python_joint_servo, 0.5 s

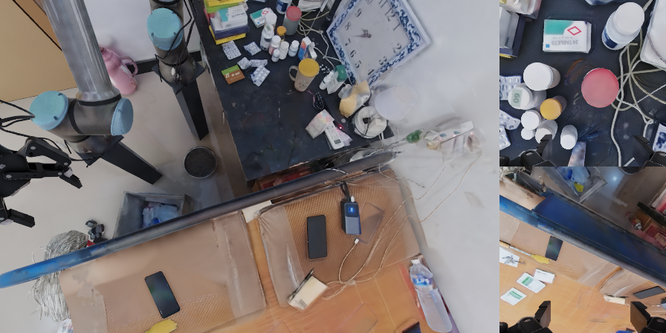R joints 45 -127 110 -95 -71 -40, 371 -278 614, 49 -2 -87, 1 100 -1, 87. L joints 139 -82 101 -109 -91 64, 244 707 378, 1 0 -100, 25 97 0, 88. Camera 623 -97 1041, -12 24 -96, 73 68 8
right.servo_j([0.788, -2.225, 1.916, -1.656, -1.231, -0.705])
right.gripper.move(0.087)
left.servo_j([2.430, -1.432, 1.763, -1.901, -1.581, 1.122])
left.gripper.move(0.088)

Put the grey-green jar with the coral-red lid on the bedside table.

left.servo_j([2.553, -1.312, 1.862, -2.117, -1.579, 1.246])
